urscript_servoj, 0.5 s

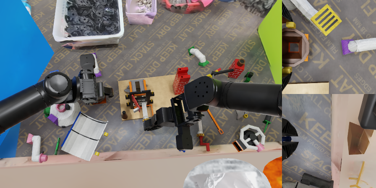R joints -117 -30 143 -102 15 -27 4, 382 -26 60, -5 58 -81, -10 81 58, 10. L joints -88 45 -98 -93 150 28 67, 518 183 47, 26 3 -97, 13 -99 0, 89. Camera 146 3 873, 42 0 -91, 0 -100 0
servoj([-2.0465, -0.5187, 2.4909, -1.7720, 0.2685, -0.4764, 0.0724]) # right
rq_move(227) # right
servoj([-1.5355, 0.7817, -1.7189, -1.6168, 2.6121, 0.4866, 1.1717]) # left
rq_move(15) # left

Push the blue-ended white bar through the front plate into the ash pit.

servoj([-2.0318, -0.4945, 2.4835, -1.7131, 0.2609, -0.5105, 0.0589]) # right
rq_move(255) # right
rq_move(125) # left
